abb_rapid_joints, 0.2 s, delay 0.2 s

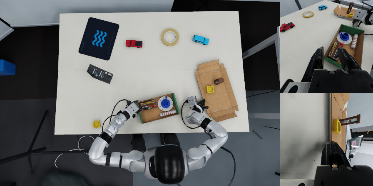R joints -50 -62 72 -6 84 43 -77, 293 -289 19, 60 -61 -52, 13 -56 82, 3. L joints -42 94 -53 -28 -74 8 -10, 280 113 119, 53 -66 -53, -78 -63 0, 36. Camera 224 109 1222, 11 0 -99, -4 -100 0
T_ROB_R: MoveAbsJ [-50.4,-61.5,72.3,-6.4,83.9,43.5,-76.7], vmax, fine, tool0;
T_ROB_R: g_MoveTo 2.6;
T_ROB_L: MoveAbsJ [-41.8,93.8,-53.4,-27.7,-73.8,7.6,-10.0], vmax, fine, tool0;
T_ROB_L: g_MoveTo 35.7;

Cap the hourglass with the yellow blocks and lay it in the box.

T_ROB_R: MoveAbsJ [-45.8,-68.9,76.6,-18.1,73.3,39.2,-72.2], vmax, fine, tool0;
T_ROB_R: g_MoveTo 0.0;
T_ROB_L: g_MoveTo 34.9;
